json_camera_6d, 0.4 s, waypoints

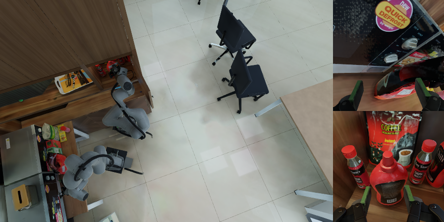R -472 -377 1677, -51 -55 66, 82 -55 18, 62. L -1021 701 1809, -89 -19 42, 0 -91 -41, 91. Camera 2121, 0 -30 -95
{"right": {"position": [-0.472, -0.377, 1.677], "rotation": [-0.267, -0.632, -0.728, 0.818, -0.547, 0.175], "gripper": 0.062}, "left": {"position": [-1.021, 0.701, 1.809], "rotation": [-0.455, 0.368, -0.811, -0.002, -0.911, -0.412], "gripper": 0.091}}

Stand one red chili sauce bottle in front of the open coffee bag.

{"right": {"position": [-0.473, -0.388, 1.677], "rotation": [-0.274, -0.636, -0.722, 0.817, -0.549, 0.174], "gripper": 0.063}, "left": {"position": [-1.020, 0.700, 1.808], "rotation": [-0.457, 0.377, -0.806, -0.007, -0.907, -0.420], "gripper": 0.091}}
